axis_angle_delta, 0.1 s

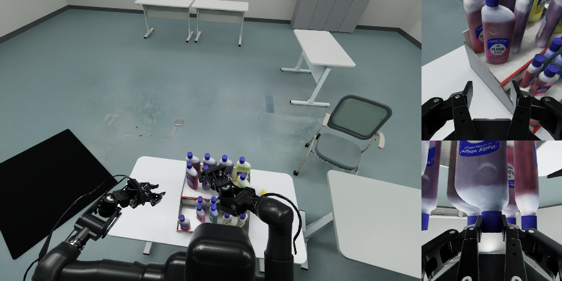R 514 61 336, 76 41 -50, -47 88 0, 30. L 380 282 309, 61 -50 -61, -64 -77 0, 55. Camera -42 8 1223, 65 4 -76, 9 -100 3

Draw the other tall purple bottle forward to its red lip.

right position: 0.0 -0.1 0.5; gripper: 1.1
left position: 0.0 0.0 0.0; gripper: 5.4
